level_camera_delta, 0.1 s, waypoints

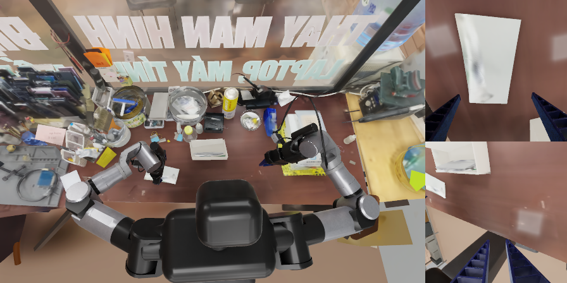R 228 1060 235, -52 85 -3, 85 52 6, 24. L -254 1194 239, 0 100 2, 13 -2 99, 103. Camera 1262, 0 95 31, 100 0 0

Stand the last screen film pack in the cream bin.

R500500500500500500500 L484532491499501500501
